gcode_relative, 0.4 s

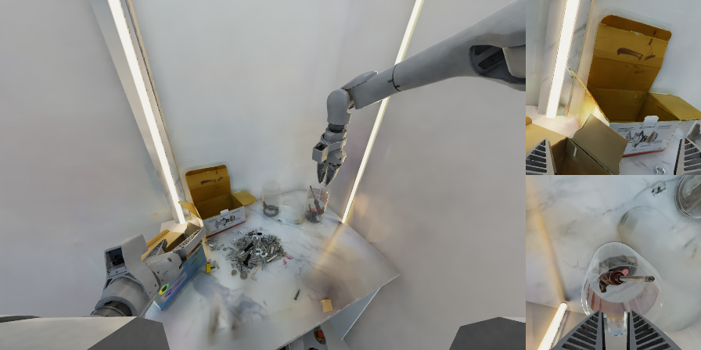R 473 -245 222, 13 -6 -99, 78 62 6, 22. L 211 268 188, 93 2 -37, 14 -94 30, 119. Base. Camera -119 24 603, 86 0 -51, 0 -100 0

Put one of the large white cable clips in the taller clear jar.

T1 G91 G1 X-1.2 Y-1.4 Z-2.2 A-0.1 B0.3 C-0.3 S17.9
